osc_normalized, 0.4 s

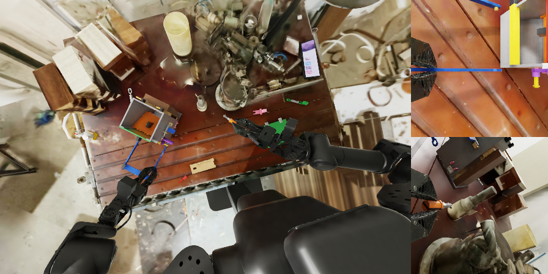R 321 -1 102, 65 69 -33, 54 -72 -44, 15. L 203 422 55, 37 -32 -87, -65 -76 0, 5. Camera 288 136 700, 1 1 -100, -25 -97 -1

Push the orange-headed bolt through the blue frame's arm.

[0.047, 0.656, -0.062, 0.172, 0.089, 0.092, 1.00, 0.000, 0.000, 0.000, 0.000, 0.000, 0.000, 1.00]
